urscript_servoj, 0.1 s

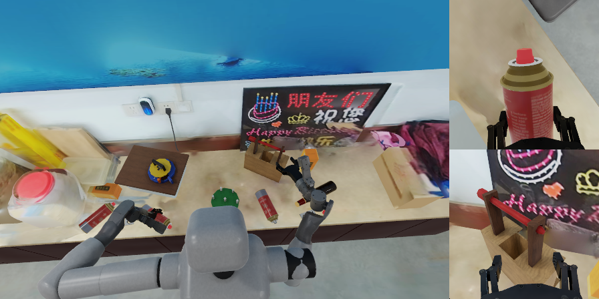R joints -3 8 34 -124 -7 48 56, 468 -318 273, 92 29 -28, 30 -95 0, 72. L joints 64 86 -34 -115 16 -11 -51, 297 350 37, 16 -21 -97, -80 54 -25, 64. Camera -85 -13 1249, 55 -1 -83, -5 -100 -2
servoj([-0.0453, 0.1361, 0.5855, -2.1662, -0.1267, 0.8340, 0.9710]) # right
rq_move(0) # right
servoj([1.1088, 1.5004, -0.5898, -2.0010, 0.2706, -0.1951, -0.8827]) # left
rq_move(31) # left

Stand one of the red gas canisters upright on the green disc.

servoj([1.0816, 1.4463, -0.6363, -2.0344, 0.2513, -0.2106, -0.9412]) # left
rq_move(174) # left
